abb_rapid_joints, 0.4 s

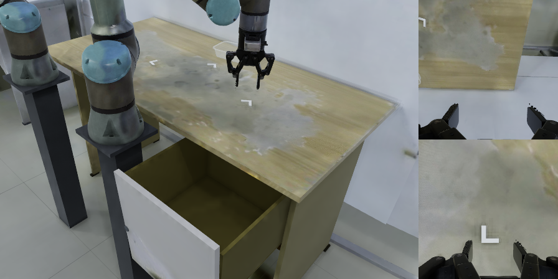R joints 45 -94 133 -130 -90 -82, 364 -400 76, 0 0 -100, -62 79 0, 57. L joints 73 -127 111 -103 -81 -16, 372 297 423, 49 2 -87, -3 100 0, 88. Camera -457 -972 578, 61 53 -58, 67 -74 3
T_ROB_R: MoveAbsJ [45.4,-93.6,132.6,-129.9,-90.0,-81.9], vmax, fine, tool0;
T_ROB_R: g_MoveTo 57.3;
T_ROB_L: MoveAbsJ [72.6,-127.2,111.4,-103.1,-81.3,-15.7], vmax, fine, tool0;
T_ROB_L: g_MoveTo 87.6;

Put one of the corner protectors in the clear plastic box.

T_ROB_R: MoveAbsJ [45.4,-91.8,133.4,-132.5,-90.0,-81.8], vmax, fine, tool0;
T_ROB_R: g_MoveTo 57.7;
